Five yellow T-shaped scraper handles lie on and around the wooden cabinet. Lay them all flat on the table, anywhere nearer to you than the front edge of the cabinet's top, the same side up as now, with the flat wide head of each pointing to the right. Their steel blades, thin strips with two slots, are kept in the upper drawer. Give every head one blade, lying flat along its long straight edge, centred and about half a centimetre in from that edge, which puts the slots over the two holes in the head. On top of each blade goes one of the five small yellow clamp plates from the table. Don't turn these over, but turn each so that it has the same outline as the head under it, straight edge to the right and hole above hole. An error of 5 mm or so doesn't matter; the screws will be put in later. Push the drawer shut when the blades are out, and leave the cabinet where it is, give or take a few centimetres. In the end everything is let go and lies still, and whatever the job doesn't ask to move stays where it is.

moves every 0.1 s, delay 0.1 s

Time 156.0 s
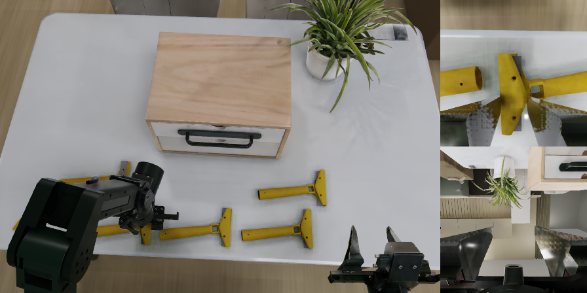C567 R561663279502526596400496503059 L445739292493600495400493504029

L499502502
L499502502
L499502502
L499502501
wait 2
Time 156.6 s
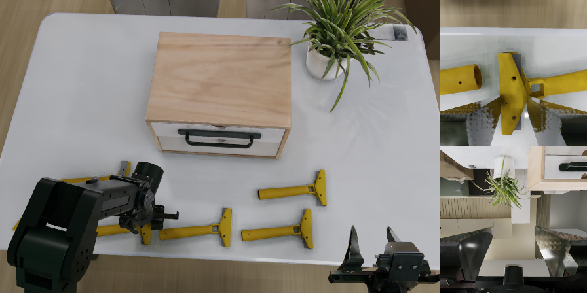C567 R561663279502526596400496503059 L445739293493600496400493504029

hold
hold
L499502499500501501490
L498504500499502500490
L499503500
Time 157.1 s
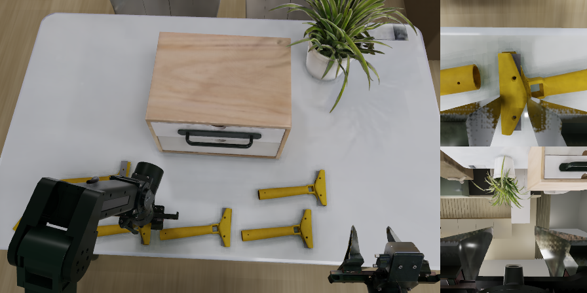C567 R561663279502526596400496503059 L444740293493600496400493505029

hold
L502500501500500500514
L502500500500500500508
hold
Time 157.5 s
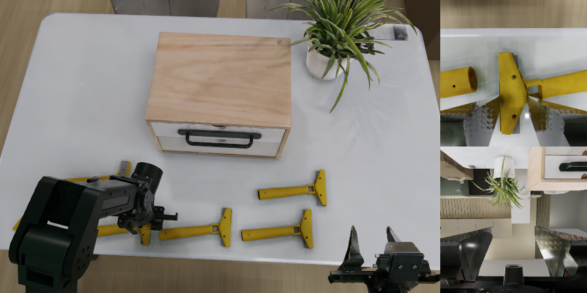C567 R561663279502526596400496503059 L444740293492600496400493506035

hold
L501484500500498500500
L500470501500497500500
L481473502501480499511
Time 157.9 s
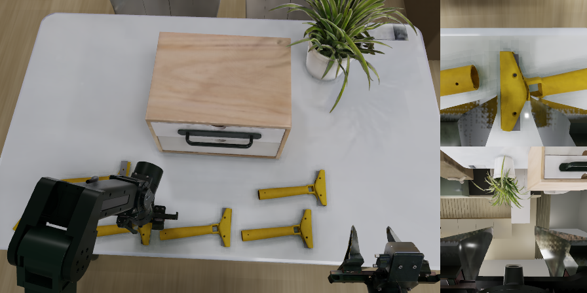C567 R561663279502526596400496503059 L444737293493600496400493505037

L462486501500463499511
L449494500500451499507
L451494501501449498500
L453494503502450498500
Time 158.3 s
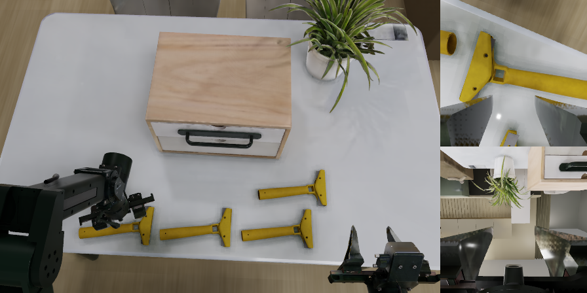C567 R561663279502526596400496503059 L431732294495600495408494461048

L452495503501450499500
L452494504502450499500
L452494505502449499500
L452495503501449500500
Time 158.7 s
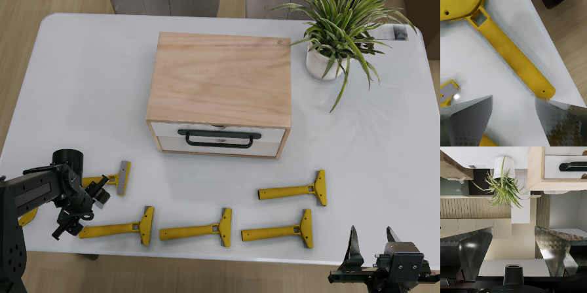C567 R561663279502526596400496503059 L414730296500600497449497414048

L452496504501449500500
L452496502500449500500
L451496502501449500500
L452496501500450501500
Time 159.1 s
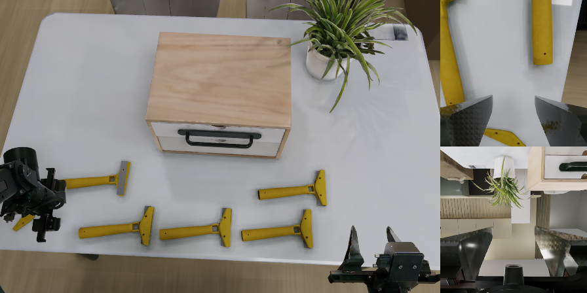C567 R561663279502526596400496503059 L396728299501600500511500401048

L452496501500450501500
L456497501500453500500
L460497500499456500500
L468498498499464500500
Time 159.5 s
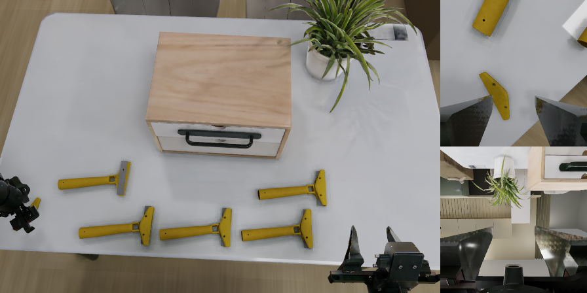C567 R561663279502526596400496503059 L378726302499600502565502424048

L474498498498469500500
L485500497498481500500
L495501496498492500500
L501502495
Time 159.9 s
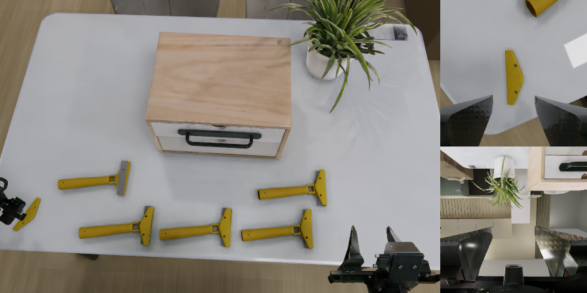C567 R561663279502526596400496503059 L369725303498600502586502449048

L501502496
L500502496
L500502496
L501501496
L500500498
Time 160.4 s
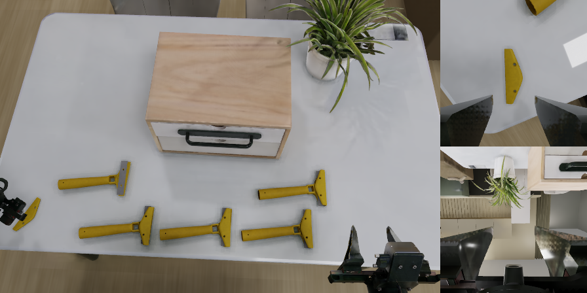C567 R561663279502526596400496503059 L369726303498600501587502450048

hold
hold
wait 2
L500514501
L500528500
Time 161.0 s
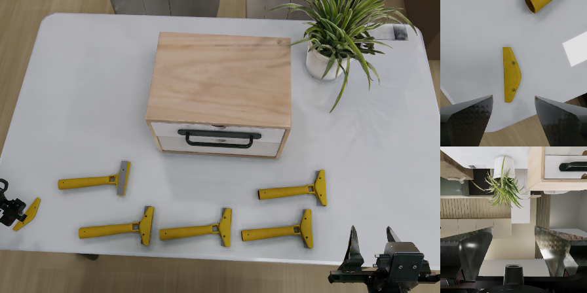C567 R561663279502526596400496503059 L369726302498600500587501450048

L500538500
L500540501
L500532502
L499522503
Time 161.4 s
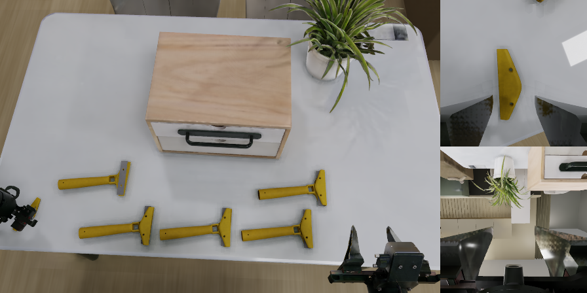C567 R561663279502526596400496503059 L370740301499600499587500450048

L498512505
L498509504
L499505502501500500472
L500502502501500500472
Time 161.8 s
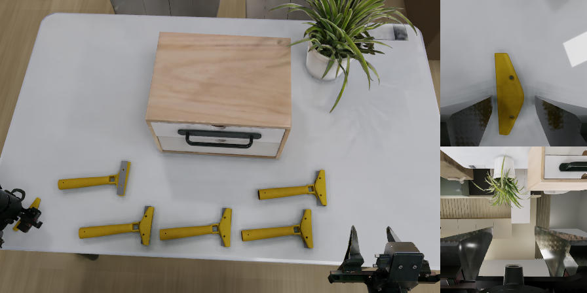C567 R561663279502526596400496503059 L369745302498600500587501450042

L501502500500500499484
L501502500500500499491
L502502500500500499492
L502502500501500499492
